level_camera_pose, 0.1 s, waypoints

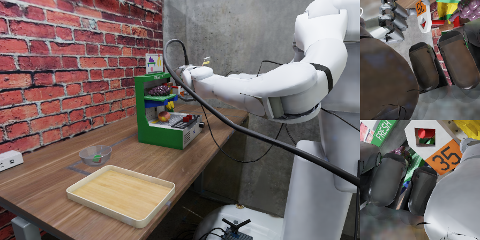R 13 194 1162, -91 1 41, 41 1 91, 45, tips -23 -129 249, -21 -186 251, -3 -137 150, 18 -140 143, 34 -152 127. L 59 127 1005, 19 70 69, -64 -44 62, 76, tips -55 123 240, -57 212 239, -19 146 142, 0 150 131, 19 159 122. Camera 418, 0 28 96, 100 0 0
R503549540409501541541501591045t500500500i500500500m500500500r500500500l500500500 L515532501519570569436456562076t500500500i500500500m500500500r500500500l500500500

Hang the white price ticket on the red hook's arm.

R502549541409501541541501591000 L515532501519570569436456563078t500501500i501499500
